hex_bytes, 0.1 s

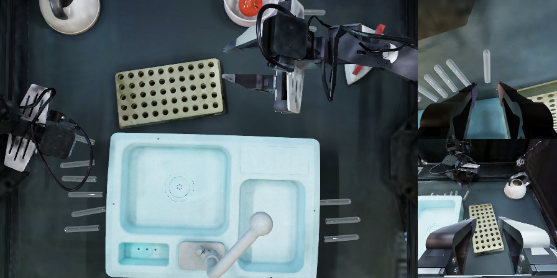R 32 607 137, -86 50 5, 6 -1 100, 32. L -286 809 40, 32 94 -11, 31 0 95, 24. Camera 875, 0 100 4, 100 0 0

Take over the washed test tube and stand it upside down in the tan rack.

8008008008008008007817FE7F9854800800800960
